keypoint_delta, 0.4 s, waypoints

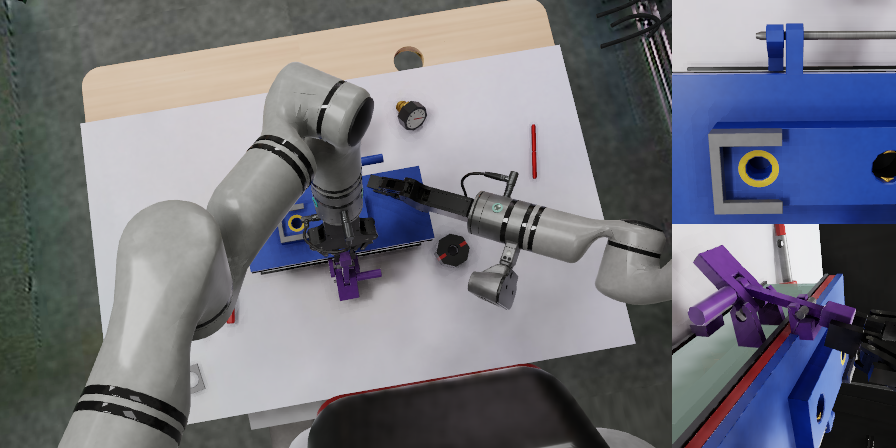R 61 837 205, -85 39 35, -40 -91 5, 19. L 11 854 118, 6 96 -28, 98 -1 18, 16. Camera 984, 0 98 18, 100 0 0

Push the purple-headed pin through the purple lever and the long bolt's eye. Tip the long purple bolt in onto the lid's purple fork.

R500500500498496500501504500 L500501500495500498503500500
